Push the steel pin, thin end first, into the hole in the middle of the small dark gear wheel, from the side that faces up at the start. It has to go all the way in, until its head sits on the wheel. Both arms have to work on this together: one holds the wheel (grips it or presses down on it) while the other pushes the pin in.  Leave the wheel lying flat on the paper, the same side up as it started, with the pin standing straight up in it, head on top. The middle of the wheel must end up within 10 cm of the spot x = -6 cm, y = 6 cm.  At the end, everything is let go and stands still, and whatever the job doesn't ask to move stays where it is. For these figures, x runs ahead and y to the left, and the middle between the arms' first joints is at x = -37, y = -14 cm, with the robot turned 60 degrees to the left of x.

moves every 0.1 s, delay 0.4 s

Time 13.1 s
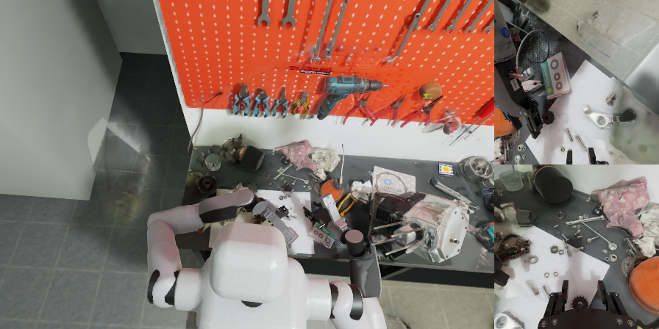C559 R568785370460557572587499549043e597756242 L543783353549587508430544445023e431743336

L505507485504516512500
L506506486503514510500e528473513
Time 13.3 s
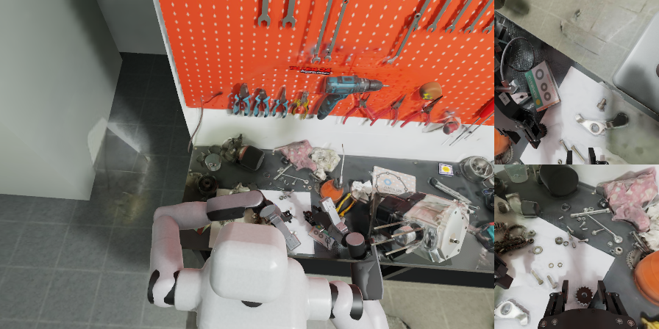C559 R568787366458559570586500551043e598754240 L545785348542591504420539454023e436739340

L504504491502509506500e519473512
L502502497503508507500
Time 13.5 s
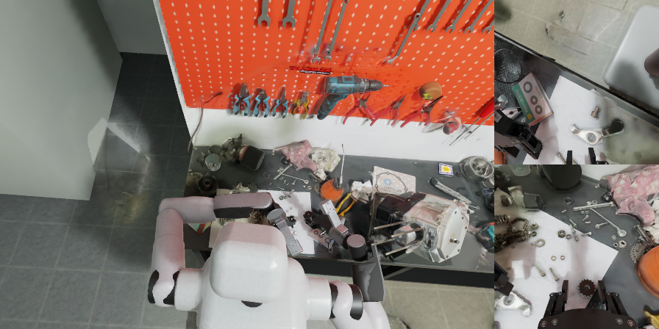C559 R569789364458560568585500552043e599753239 L546787345535594501413533464023e442734344

L501503495502509507500
L503502493502509506500
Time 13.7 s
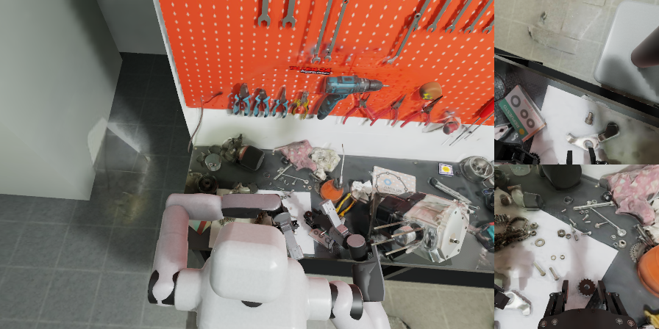C559 R569789364458560568585500552043e599753239 L548789341528596499407527474023e447730346

L501502495501506505500e516474506
L502501495502507505500e518470506
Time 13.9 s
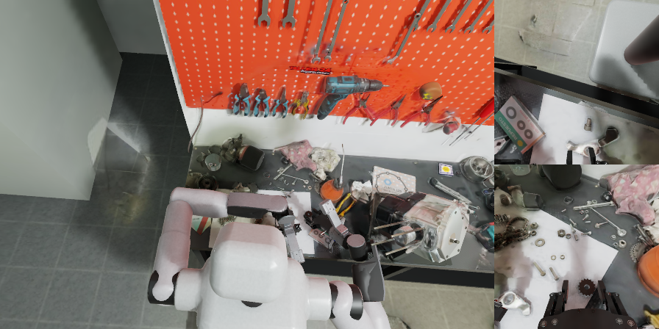C559 R569789364458560568585500552043e599753239 L548789339523597499405523480023e451725348

L501501500504508507500
L502501496502509507500
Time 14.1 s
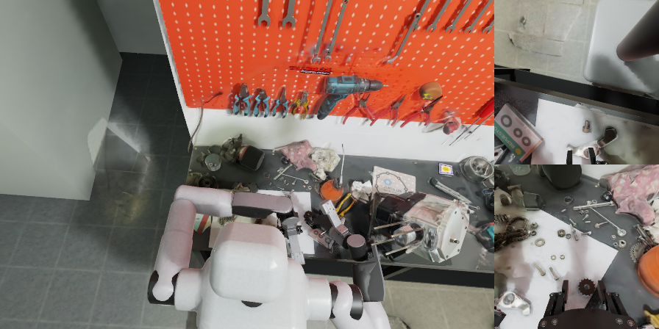C559 R569789364458560568585500552043e599753239 L549790338519598499403518487023e455723349

L502501496501507505500e518478500
L501501498501503502500e510481501
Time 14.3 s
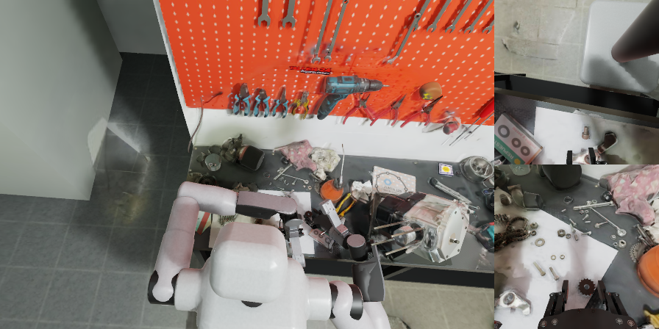C559 R569789364458560568585500552043e599753239 L549790336515599498402515491023e458718350

L499500504
L499500502
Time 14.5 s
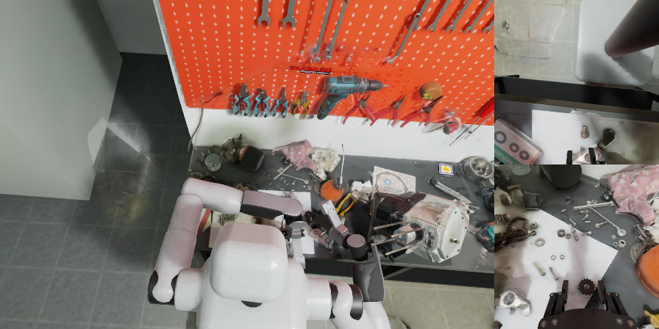C559 R569789364458560568585500552043e599753239 L549791336510599499401510498023e462714350

hold
hold
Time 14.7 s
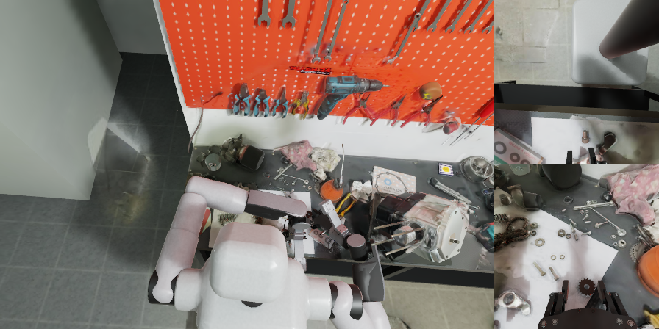C559 R569789364458560568585500552043e599753239 L550791334508600499400508502023e465711350

R501507504 L498507500500500501500
R502513506500499500500 L496513499500499502500
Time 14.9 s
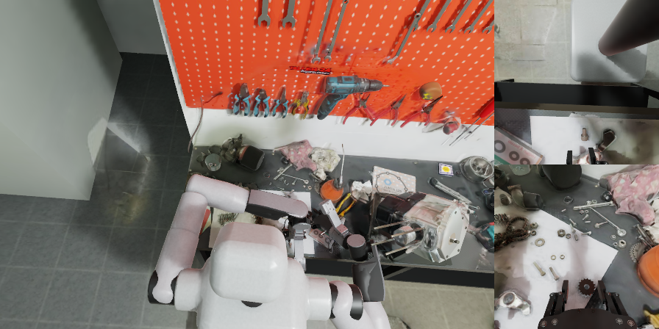C559 R569789364458560568585500552043e599753239 L550791335507600500400507502023e466710350

R502514507 L495514498e505491500
R502511506 L497511499e505486500
R500508503 L497508503
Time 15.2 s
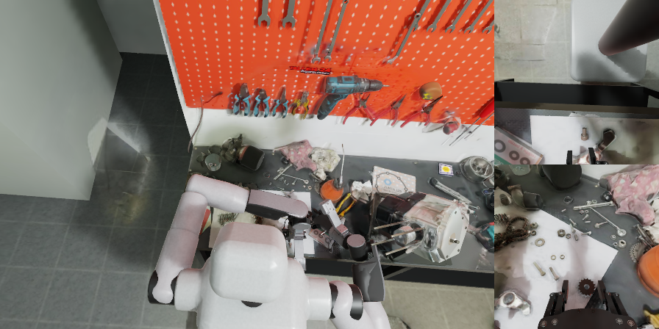C559 R569790364458560568585500552043e599753239 L550791335507600500400507502023e466710350

R500507501 L498507501
R499508501 L500507500
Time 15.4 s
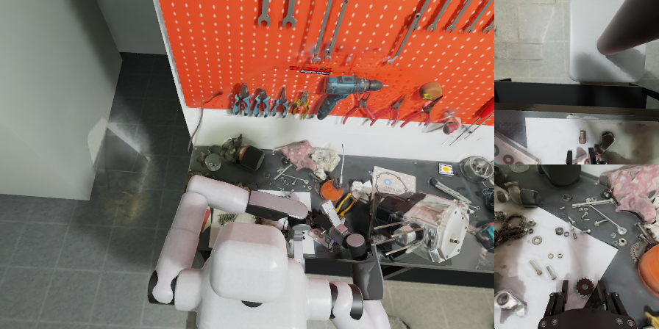C559 R570792366458560568585500553043e599754240 L549794334506600500400506501023e466710350

R499508501 L500507500e506493499
R499506501 L500507500e506491499
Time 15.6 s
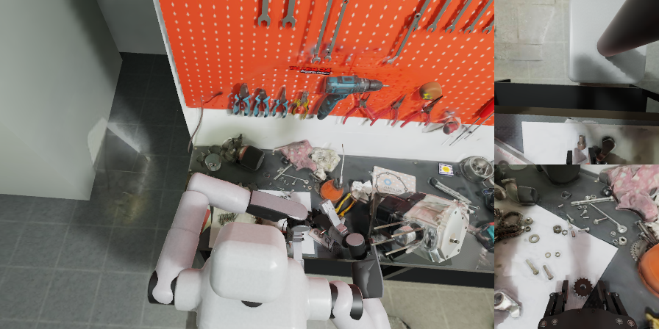C559 R570794366458561567585500553043e599754241 L548796335506600500400506501023e467707350

R500506501 L499506503
R500504501 L500504501
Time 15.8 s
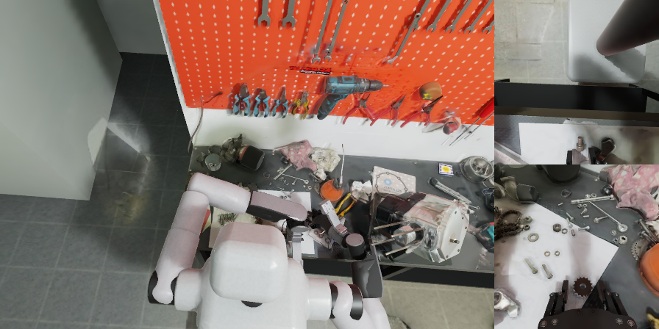C559 R570796366458561567585500553043e599754241 L548797335506600500400506501023e467707350

R499502500
hold
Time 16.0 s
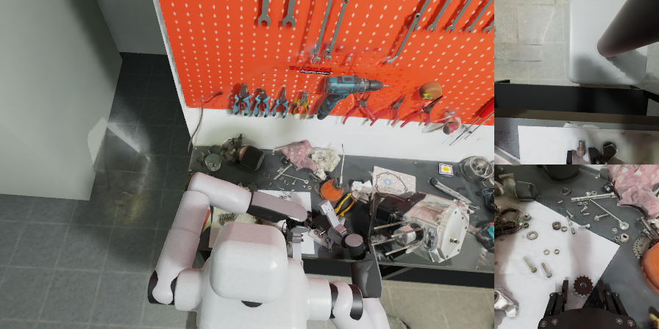C559 R570797366458561567585500553043e599755241 L548799334506600500400506501023e468706350

hold
R499500501500499500460 L500500499500500500484
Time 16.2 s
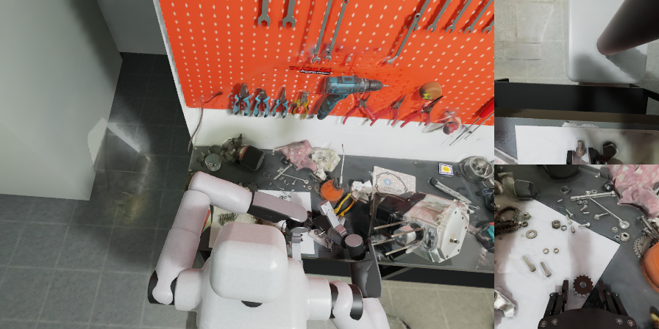C559 R570798367458561567585500553043e599755241 L548800335506600500400506501023e469705350

R499500501500499500460 L500500499500500500484
R500500500500500500470 L500500500500500500491
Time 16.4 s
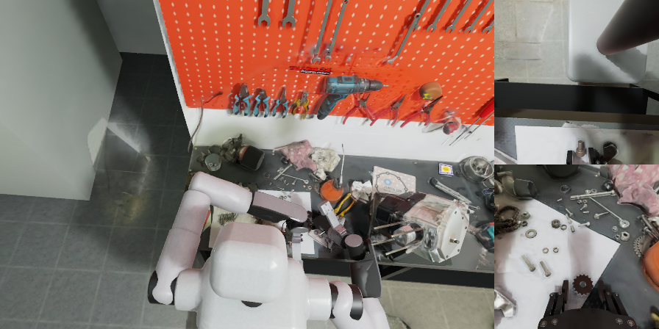C559 R570798367458561567585500553043e599755241 L548800335506600500400506501023e469706350

R500500500500500500470
R500500500500500500470
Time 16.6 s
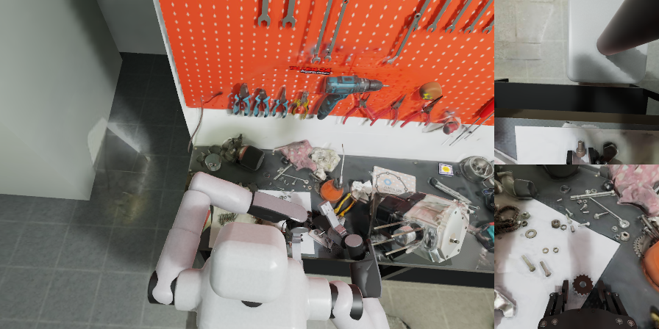C559 R570798367458561567585500553037e599755241 L548800335506600500400506501020e469706350

hold
hold
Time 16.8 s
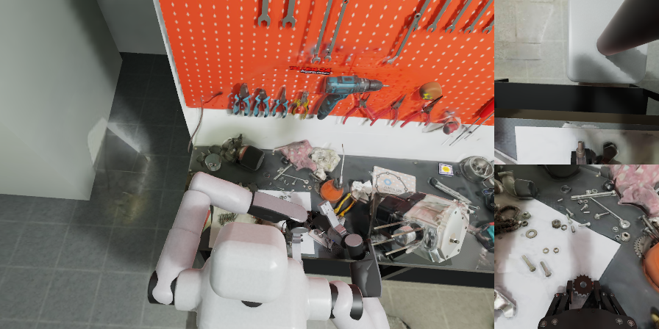C559 R570798367458561567585500553031e599755241 L548800335506600500400506501012e469706350

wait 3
R500488500 L500487500
R500475500 L500475500
R491477501502496502490 L498475515503505496490
R483487501503493503490 L493484529507511492490
R487495501502495502490 L492492524505507495504e481483503
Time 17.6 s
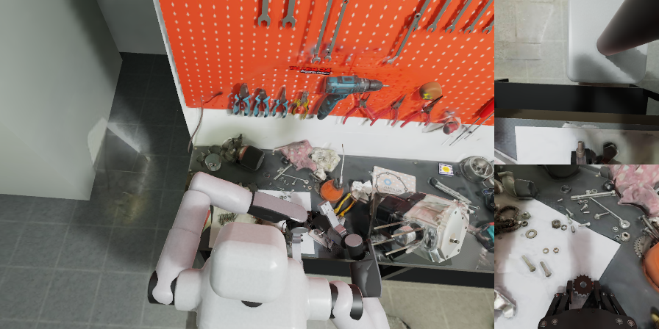C559 R570798367458561567585500553031e599755241 L548799335505600500400505501012e469705350

R487495501502495502490 L490492522505508495500e480484502
R482493501502493503490 L490488529508513492490
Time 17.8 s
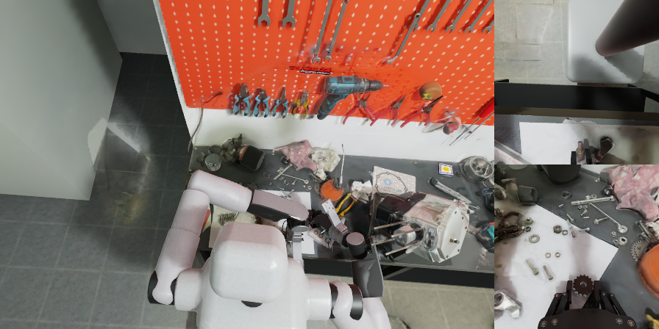C559 R569793367456560567584501554031e600754242 L548794335506600500400506503012e467703351

R487495501501495503490 L490492522505507496490
R487495501502495503490 L490492520505507496504
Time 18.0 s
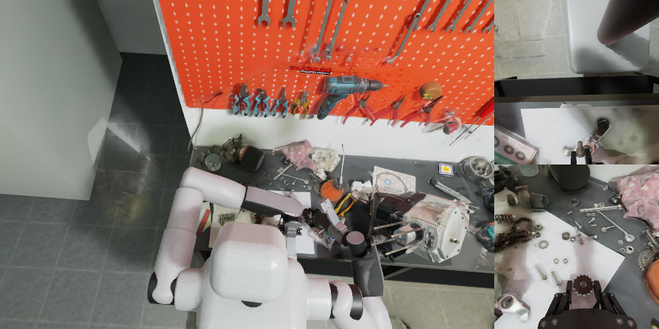C559 R566791367452558566581501558031e601754242 L547792341512599504401511510012e462700352

R482493500502493503490 L491488525507513492500
R478492500502491504490 L486486531508513491490
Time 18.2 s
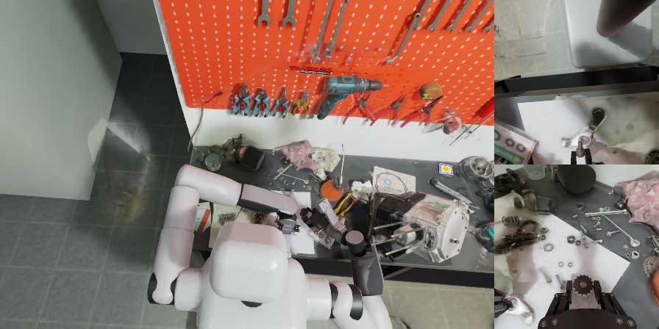C559 R563790367449557564579502562031e601754243 L545790345517598508403515519012e459697352

R479491501503491504490 L486486529508513491490e462498497
R480492500503491504490 L486486526508513492500e463500495
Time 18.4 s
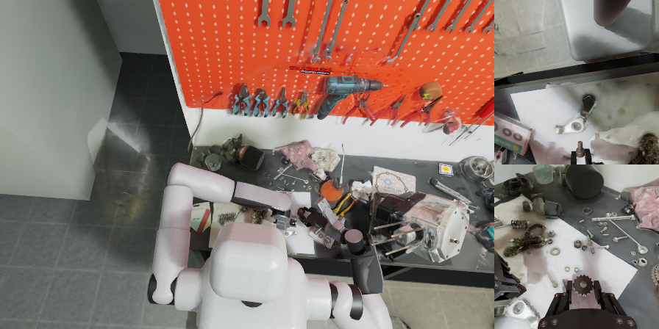C559 R560789367445555563576503564031e602754244 L544788350521597510405518525012e454695352

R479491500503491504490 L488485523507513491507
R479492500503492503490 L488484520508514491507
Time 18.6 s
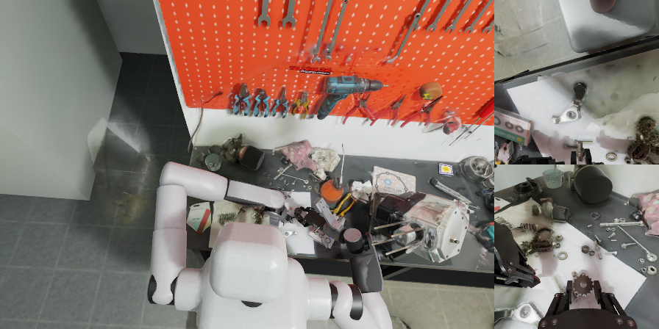C559 R556787366440553560572504569031e602755246 L542786355529595513409522536010e448693352

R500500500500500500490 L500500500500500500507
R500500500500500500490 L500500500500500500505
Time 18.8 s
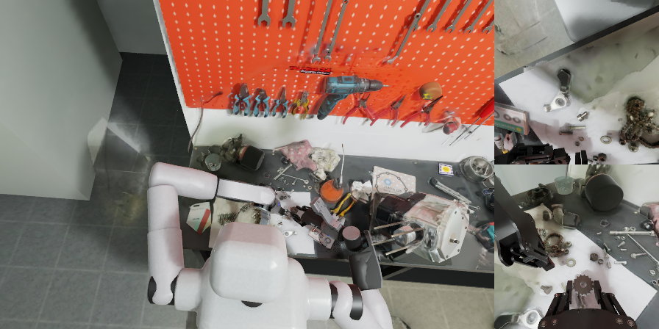C559 R552786366435549557568504574031e603755248 L539783361536592516415525547000e440692351

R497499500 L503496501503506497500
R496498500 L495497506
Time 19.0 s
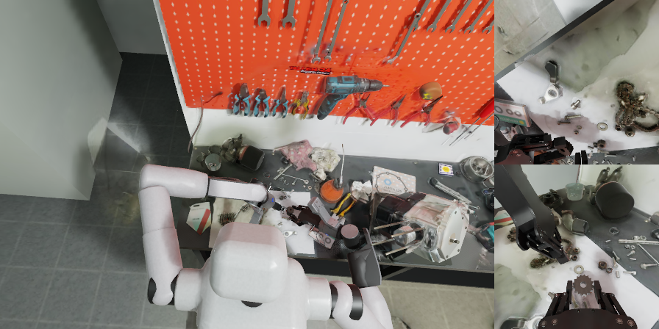C559 R547784366430547554563504578031e604755250 L538780366544588517423528557001e434692350

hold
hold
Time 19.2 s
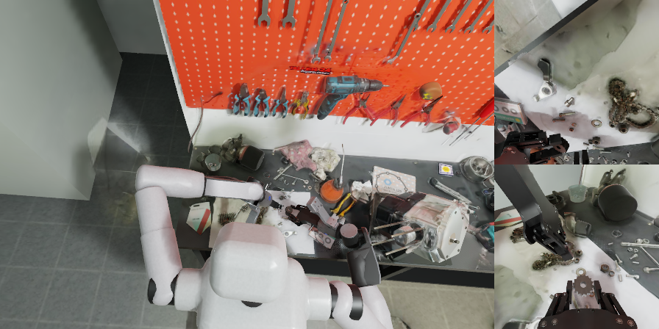C559 R547784366430546554562504578031e604756250 L537780366544588517423528557004e432692349

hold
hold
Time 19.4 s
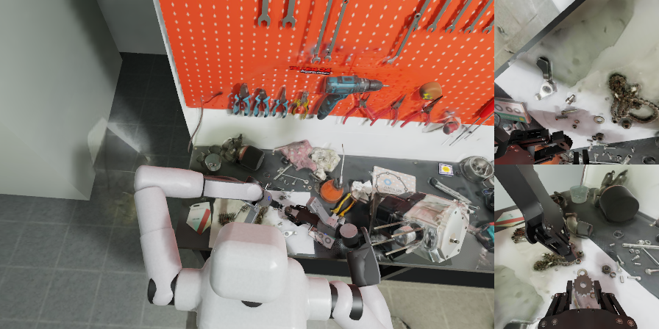C559 R546784366429546553562504579031e604756251 L537779367546587517425528560004e432692349

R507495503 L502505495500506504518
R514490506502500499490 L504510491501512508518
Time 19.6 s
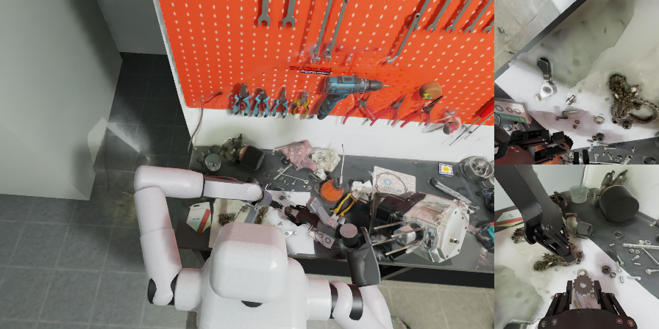C559 R546784366429546553562504579031e604756251 L537779367546587517425528560004e432692349

R519489508502501498490 L506511490502514510512
R517489508502501499490 L506511491502514510500
R517489508 L506511491502515509500
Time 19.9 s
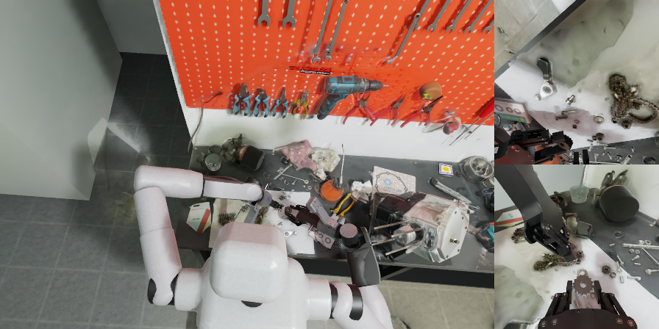C559 R546783366429546553561505579031e604755251 L537780366546587516426527561007e432692349

R518488508502501499490 L505511492502514509500
R512493505 L503506496501508506500
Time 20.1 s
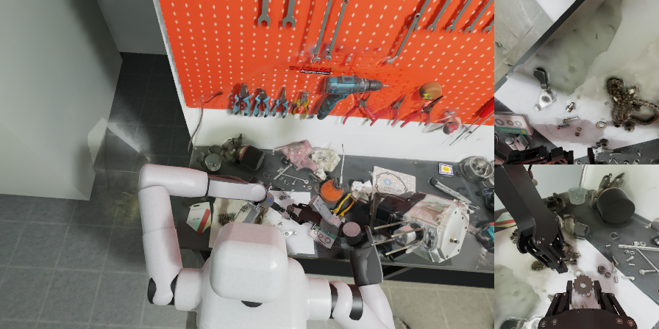C559 R549781367429546553561503579031e605755251 L538782364541590513430522568021e437691350

R505497502 L504506496501509506500
L503508494501512508500e518508501
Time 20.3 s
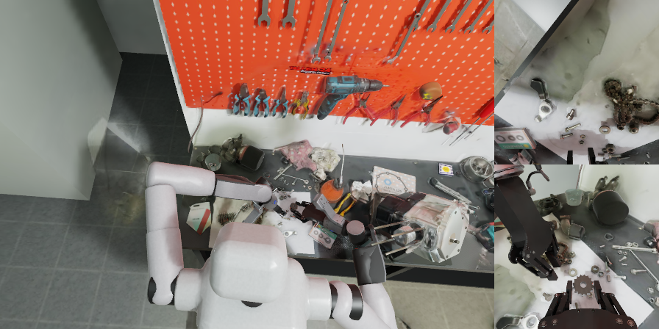C559 R552779368429546554562502579031e606754252 L539784362536593510437516576022e442690351

L504506495501508505500e512510501
L505505495500507504500
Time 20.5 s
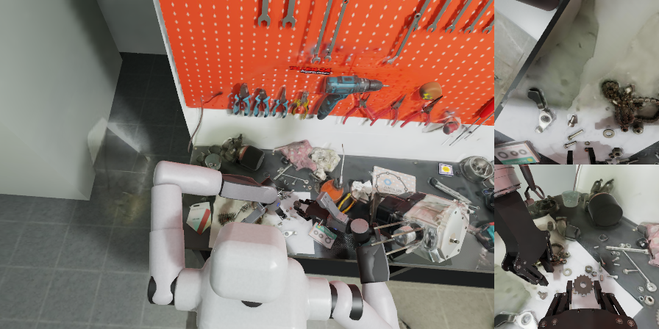C559 R555777370430545555562500578031e607754253 L539786360531595508443512581022e447690351

L503506495501509506500
L504506495501509505500
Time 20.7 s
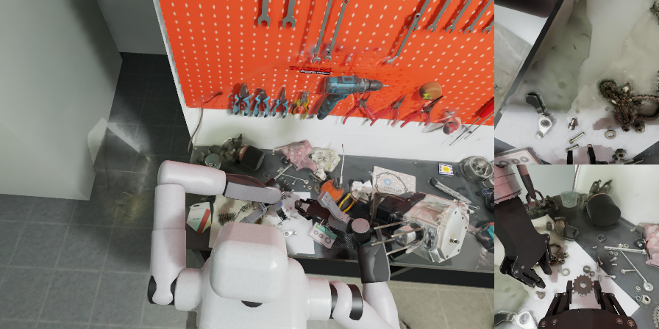C559 R556777370430545555562500578031e607753253 L539788359527596506449509585022e450690352

L502504497500505503500
L502504498500505503500
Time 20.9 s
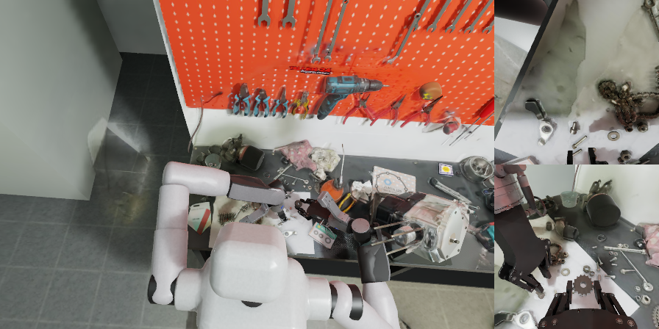C559 R556777370430545555562500578031e607753253 L540789358523597505453507588022e453692352

L502505496501507505500
L503506495501508506500
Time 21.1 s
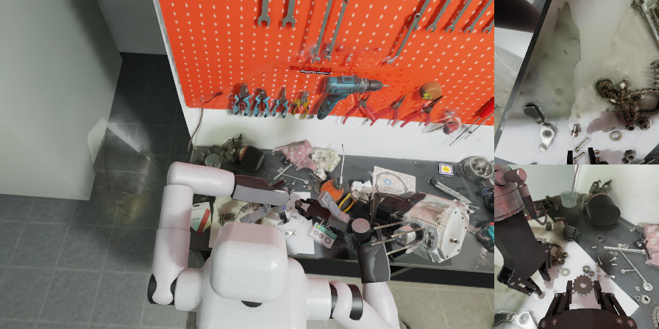C559 R556777370430545555562500578031e607753253 L540790357520598504459504591022e456692352

L503505496501507504500
L502503499500503502500
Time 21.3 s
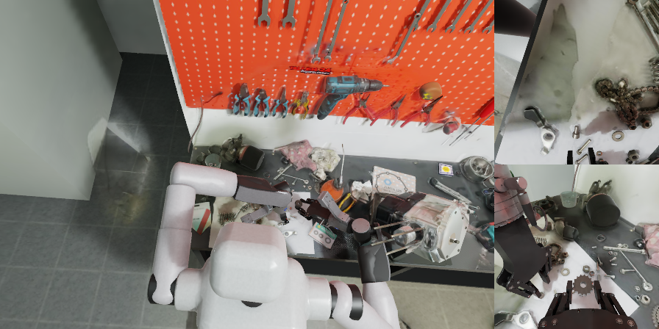C559 R556777370430545555562500578031e607753253 L541791357518598504463503593022e458693352

hold
hold
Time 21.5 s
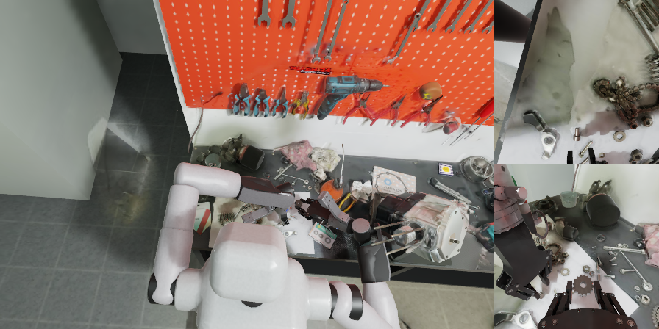C559 R556777370430545555562500578031e607753253 L541792356514599504468501595022e461693351

hold
hold
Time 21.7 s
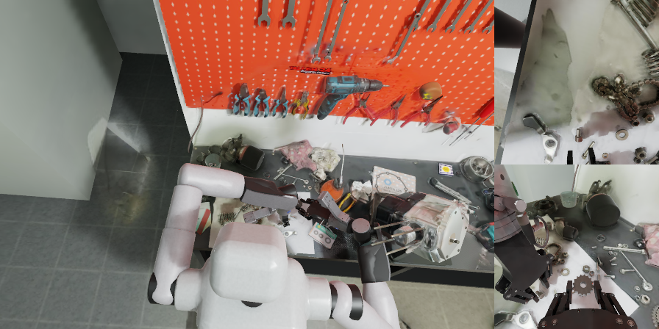C559 R556777370430545555562500578031e607753253 L541792356512599504472500596022e463693351

L500506499
L500511499
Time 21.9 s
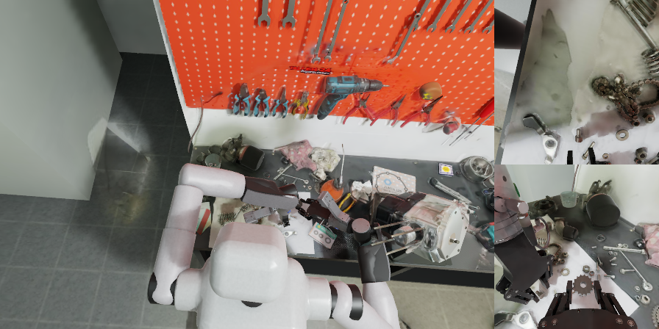C559 R556777370430545556562500578031e607753253 L541792356511599503472500596022e464693351

L500510499500501500500
L501508499
L501507500
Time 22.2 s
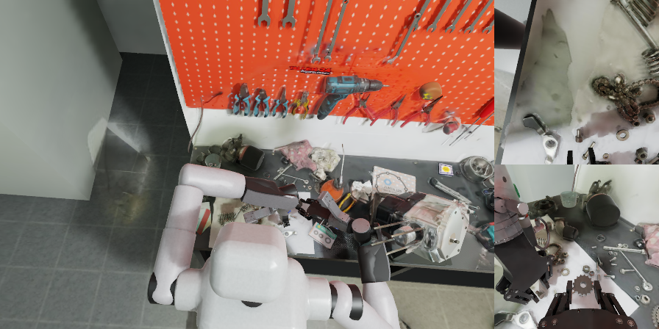C559 R556777370430545556562500578031e607753253 L541793356511599503472500596022e464694351

L501508500
L500507500
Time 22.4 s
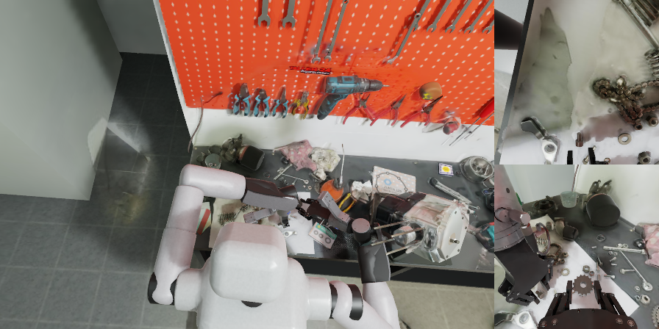C559 R556777370430545556562500578031e607753253 L541795355511599503473500596022e464695351

L500506499
L501506500
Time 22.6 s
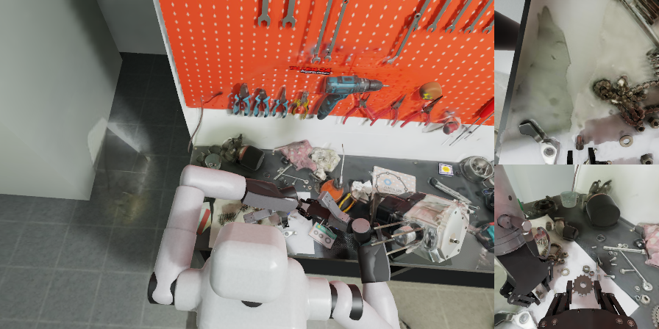C559 R556777370430545556562500578031e607753253 L541796355511599503473500596022e464696351

L501504500
hold
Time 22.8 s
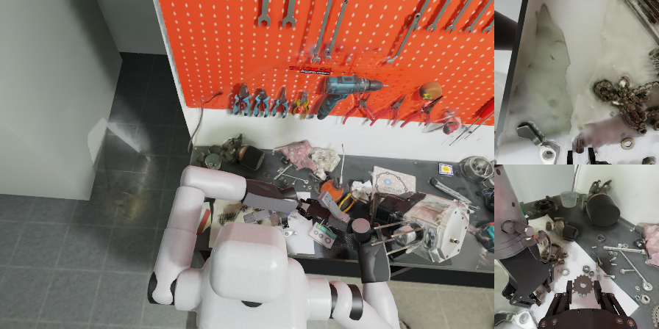C559 R556777370430545556562500578031e607753253 L541798355511599503473500596022e464697351

hold
hold
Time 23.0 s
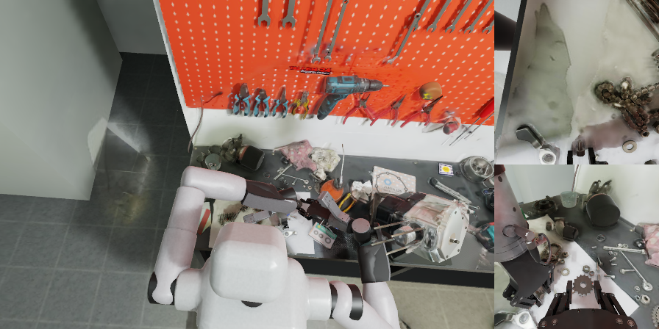C559 R556777370430545556562500578031e607753253 L541799355511599503473500596022e465698351

L501500500
L502500501
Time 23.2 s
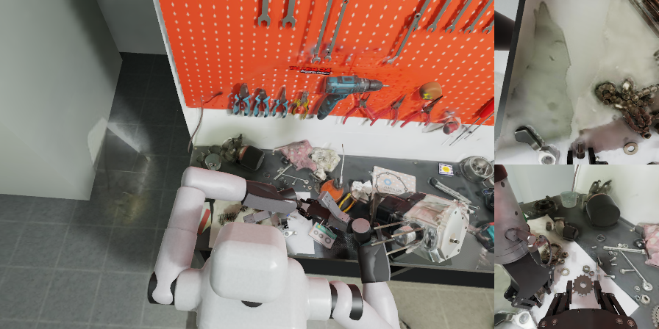C559 R556777370430545555562500578031e607753253 L541800355511599503473500596022e465698351

L502500501500500499485
L501500500500500500485
L500499500500500500491
hold
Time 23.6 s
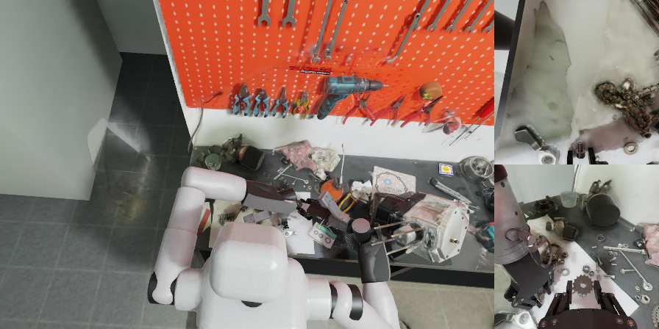C559 R556777370430545555562500578031e607753253 L541800355511599503473500596022e465698351

hold
hold
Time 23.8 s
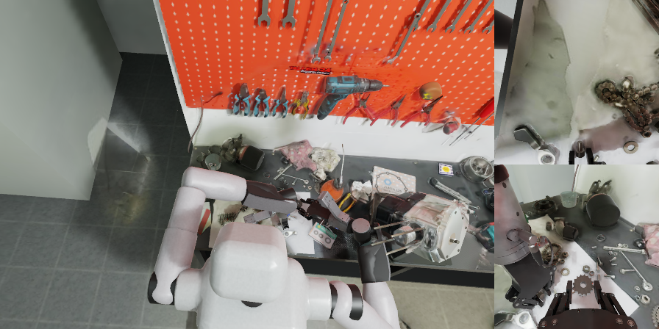C559 R556777370430545556562500578031e607753253 L542800356511599503473500596014e465698351

hold
hold
